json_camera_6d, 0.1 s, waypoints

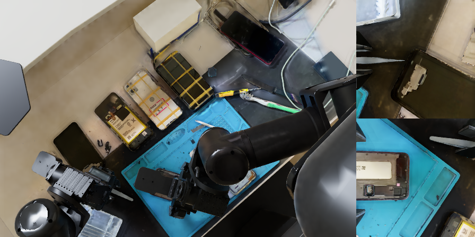R 4 177 908, -20 12 97, 29 -94 17, 91. L -165 180 899, 19 26 95, 43 -89 16, 26. Camera 935, 0 -18 -98
{"right": {"position": [0.004, 0.177, 0.908], "rotation": [-0.935, -0.319, -0.153, 0.292, -0.940, 0.175], "gripper": 0.091}, "left": {"position": [-0.165, 0.180, 0.899], "rotation": [-0.884, -0.376, 0.279, 0.428, -0.890, 0.159], "gripper": 0.026}}

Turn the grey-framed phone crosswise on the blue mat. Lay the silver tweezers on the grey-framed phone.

{"right": {"position": [0.004, 0.176, 0.907], "rotation": [-0.938, -0.313, -0.147, 0.286, -0.941, 0.179], "gripper": 0.054}, "left": {"position": [-0.165, 0.180, 0.899], "rotation": [-0.887, -0.371, 0.274, 0.424, -0.890, 0.167], "gripper": 0.000}}
